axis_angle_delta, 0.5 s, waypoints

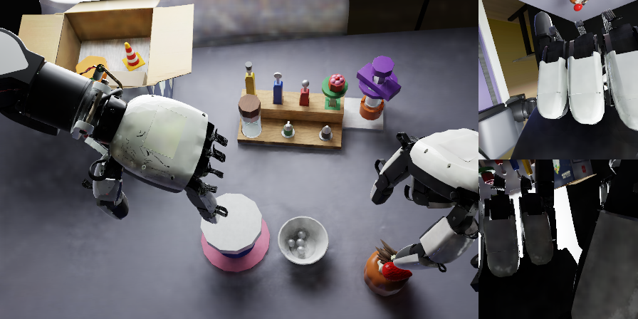R 348 -140 150, -21 83 -52, -97 -22 5, 62, tips 38 115 70, 42 29 76, 22 73 5, 37 71 -9, 48 71 -25. L 368 121 160, -70 5 -71, -6 -100 -2, 88, tips 39 -130 73, 40 -16 78, 22 -72 11, 34 -72 -3, 47 -70 -18. Camera 136 -7 712, 47 7 -88, 1 -100 -8

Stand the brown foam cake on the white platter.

right position: -1.7 -1.1 -6.5; rotation: -0.01 -0.13 0.99 11.3; gripper: 6.8; index: 0.0 0.0 0.0; little: 0.0 0.0 0.0
left position: -2.2 4.2 4.4; rotation: -0.06 0.74 -0.67 0.6; gripper: 9.3; thumb: 0.0 0.1 0.0; index: 0.0 -0.1 0.0; ring: 0.0 0.0 0.0
